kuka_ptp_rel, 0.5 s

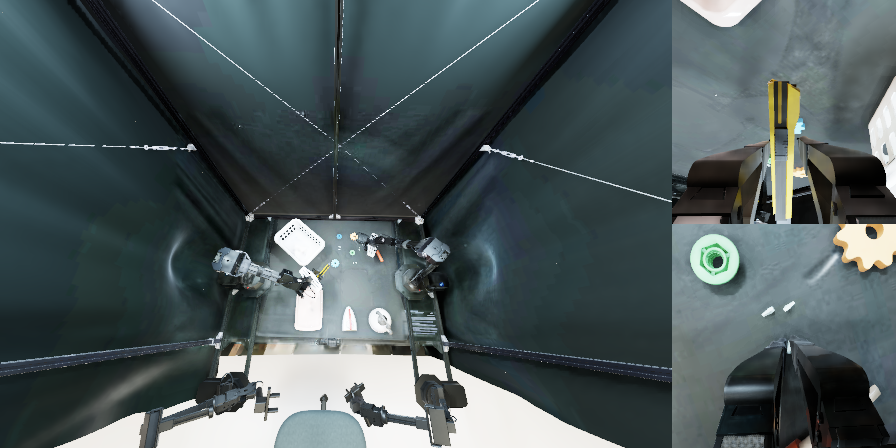R joints -47 5 49 48 17 -74, 211 -195 12, 12 43 -89, 96 -27 0, 1. L joints -13 2 33 43 44 92, 18 73 107, 41 -40 -82, 70 71 0, 20. Camera -241 1 1259, 45 -1 -89, 1 -100 2

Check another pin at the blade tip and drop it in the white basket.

R: PTP_REL {A1 7.75, A2 -9.93, A3 -8.18, A4 -24.20, A5 14.46, A6 27.65}
R: GRIP(0.0)
L: GRIP(0.0)
